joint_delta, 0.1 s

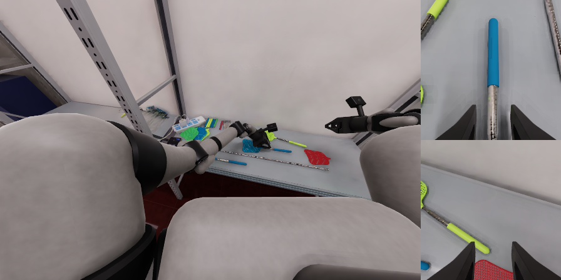R joints -24 106 -34 -105 88 12 -14, 497 -501 176, 73 7 -68, 9 -100 0, 28. L joints -31 -13 -43 -56 -9 12 -60, 504 -261 32, -17 -80 -58, -98 20 2, 27. Torso joints 508. Base. Camera 64 62 530, 70 1 -72, 0 -100 -1

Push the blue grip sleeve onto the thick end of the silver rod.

R500500500500500500500501 L483563477389554560500501 B500500500
